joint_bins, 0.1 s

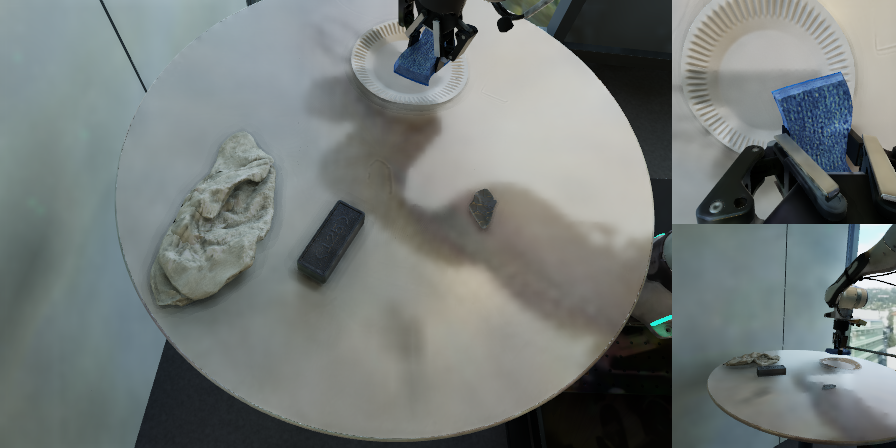R joints 0 -2 -33 -123 1 124 -85, 454 -295 86, 4 1 -100, -77 64 -2, 55. Camera 557 347 697, 4 -45 -89, -100 -8 0

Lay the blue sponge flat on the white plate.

124 135 129 130 133 131 122 43
